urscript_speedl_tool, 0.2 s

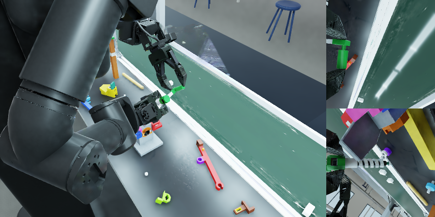R -2 576 699, 34 41 85, -45 -72 52, 29. L 57 555 748, 46 76 -45, 70 -62 -35, 55. Camera 717, 0 66 75, 100 0 0

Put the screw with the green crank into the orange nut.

speedl(in_tool([-0.002, 0.000, -0.003, 0.00, 0.00, 0.00]), a=5) # right
rq_move(255) # right
speedl(in_tool([0.002, 0.001, -0.001, -0.01, 0.01, 0.00]), a=5) # left
rq_move(218) # left
